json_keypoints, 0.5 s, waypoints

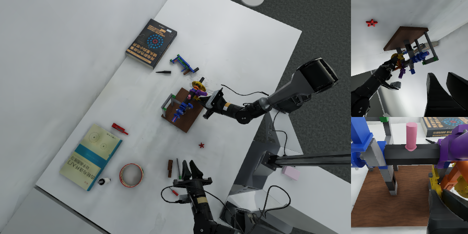R 363 -78 78, 86 -7 -51, -8 -100 0, 12. L 280 214 178, 60 -65 -47, 80 48 36, 22. Camera 321 237 876, 13 -22 -97, -87 -49 0
{"right": {"points": [260.6, -69.9, 139.4, 364.5, -62.1, 77.8, 362.1, -94.0, 78.0]}, "left": {"points": [208.2, 291.4, 234.8, 297.2, 223.9, 185.9, 263.3, 203.5, 170.8]}}

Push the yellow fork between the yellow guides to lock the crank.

{"right": {"points": [261.9, -70.9, 138.9, 366.6, -55.8, 77.9, 363.4, -100.8, 78.0]}, "left": {"points": [208.9, 290.9, 235.0, 297.6, 223.0, 186.4, 263.6, 202.5, 171.4]}}
